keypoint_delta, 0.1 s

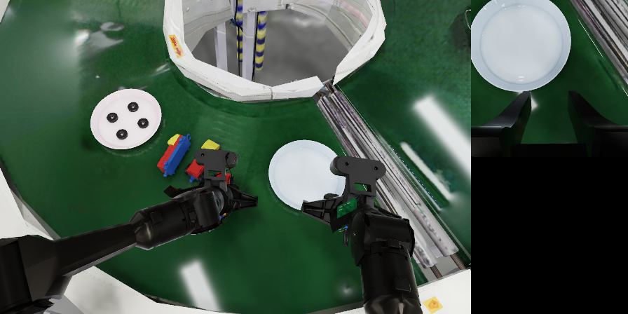R 194 634 193, 7 89 46, 99 0 -16, 37. L -42 718 250, 5 89 45, -99 0 11, 31. Camera 748, -1 90 43, 100 1 0

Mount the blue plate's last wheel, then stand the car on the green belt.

R500500500495500501504500499 L500503500486501501513501498
